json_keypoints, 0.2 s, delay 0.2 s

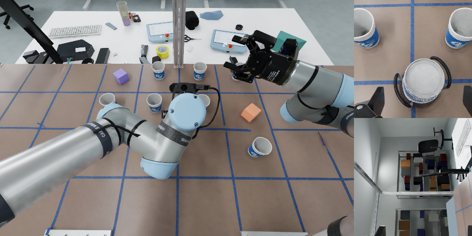R 606 -150 426, 49 87 0, 0 0 -100, 87. L 517 -17 202, 50 0 -87, -1 -100 0, 88. Camera 201 0 734, 49 0 -87, 1 -100 0
{"right": {"points": [547.3, -254.1, 426.5, 606.4, -149.6, 479.8, 606.2, -149.7, 372.8]}, "left": {"points": [457.5, -16.8, 306.0, 516.8, -70.6, 201.7, 517.6, 37.0, 202.2]}}

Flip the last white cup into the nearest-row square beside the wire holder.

{"right": {"points": [547.3, -254.1, 426.6, 606.3, -149.5, 480.0, 606.2, -149.7, 372.6]}, "left": {"points": [478.8, -20.8, 255.7, 538.0, -74.6, 151.4, 538.9, 33.0, 151.8]}}
